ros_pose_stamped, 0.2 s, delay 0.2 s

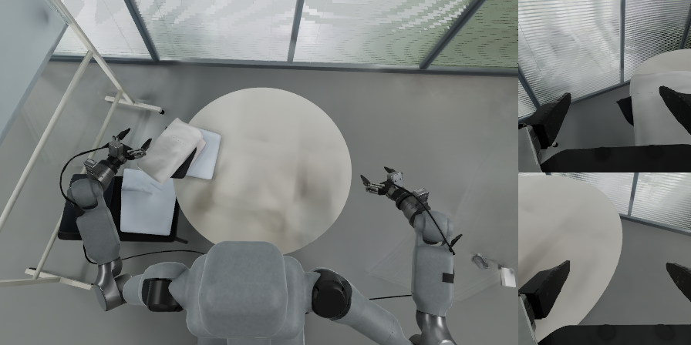R 415 -463 164, 76 30 -58, 37 -93 0, 100. L 545 441 174, 88 -40 -27, -42 -91 -1, 92. Camera 64 -20 1186, 31 -1 -95, 2 -100 1
right_pose: {position: {x: 0.4150, y: -0.4625, z: 0.1642}, orientation: {x: -0.872, y: -0.167, z: -0.452, w: 0.084}}
right_gripper: {position: 0.1004}
left_pose: {position: {x: 0.5447, y: 0.4411, z: 0.1744}, orientation: {x: 0.778, y: -0.174, z: 0.590, w: 0.125}}
left_gripper: {position: 0.0923}

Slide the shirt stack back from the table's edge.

left_pose: {position: {x: 0.5073, y: 0.3841, z: 0.2432}, orientation: {x: 0.785, y: -0.346, z: 0.510, w: 0.065}}
left_gripper: {position: 0.0270}
